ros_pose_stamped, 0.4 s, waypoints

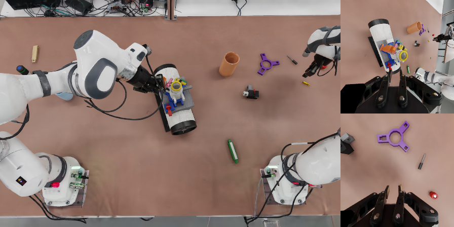R 489 -715 103, -4 -1 -100, 79 -61 -2, 29. L 281 55 316, 0 -53 -85, 1 -85 53, 25. Camera -87 14 1038, 35 0 -94, -1 -100 0
right_pose: {position: {x: 0.4889, y: -0.7146, z: 0.1027}, orientation: {x: -0.897, y: -0.443, z: 0.017, w: 0.005}}
right_gripper: {position: 0.0291}
left_pose: {position: {x: 0.2807, y: 0.0550, z: 0.3158}, orientation: {x: 0.961, y: 0.006, z: 0.000, w: 0.278}}
left_gripper: {position: 0.0246}

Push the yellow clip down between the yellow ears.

right_pose: {position: {x: 0.4876, y: -0.7444, z: 0.0840}, orientation: {x: -0.888, y: -0.460, z: 0.025, w: -0.003}}
right_gripper: {position: 0.0287}
left_pose: {position: {x: 0.2810, y: 0.0550, z: 0.3160}, orientation: {x: 0.961, y: 0.005, z: -0.001, w: 0.277}}
left_gripper: {position: 0.0249}
